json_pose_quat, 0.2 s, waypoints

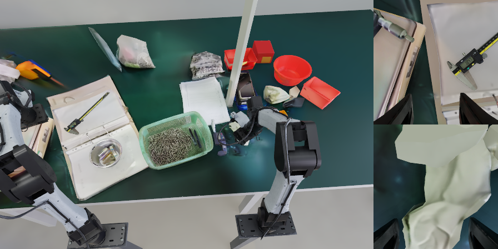R 369 -296 19, 21 12 -97, 53 -85 0, 66. L 399 535 203, 47 17 -87, 34 -94 -1, 45. Camera -134 -27 882, 57 -2 -82, -6 -100 -2
{"right": {"position": [0.369, -0.296, 0.019], "rotation": [0.031, -0.955, -0.272, -0.116], "gripper": 0.066}, "left": {"position": [0.399, 0.535, 0.203], "rotation": [0.048, -0.952, -0.166, -0.253], "gripper": 0.045}}

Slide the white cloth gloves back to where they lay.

{"right": {"position": [0.371, -0.296, 0.038], "rotation": [0.030, -0.955, -0.273, -0.116], "gripper": 0.068}, "left": {"rotation": [0.047, -0.952, -0.166, -0.252], "gripper": 0.046}}
